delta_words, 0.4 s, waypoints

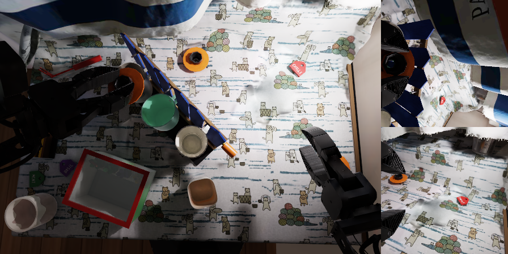R 244 493 44, -14 60 78, 23 79 -57, 56. L -143 438 157, 62 56 55, 72 -13 -68, 38. Camera 691, -1 99 15, 100 1 0

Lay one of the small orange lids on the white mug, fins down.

R right 26 down 23 near 17 tipnear 4 ccw 1 tipright 10 close 1 L left 10 down 41 away 40 tipnear 1 ccw 3 tipleft 8 close 38
